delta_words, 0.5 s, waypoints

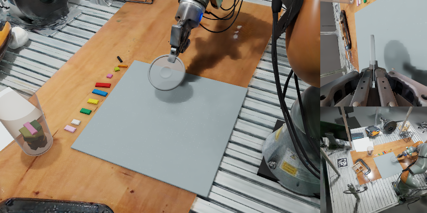R -2 639 763, -38 54 -75, 24 84 49, 3. Camera 739, -4 74 67, 100 6 0

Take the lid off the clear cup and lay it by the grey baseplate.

R right 9 down 31 away 5 tipnear 1 close 3
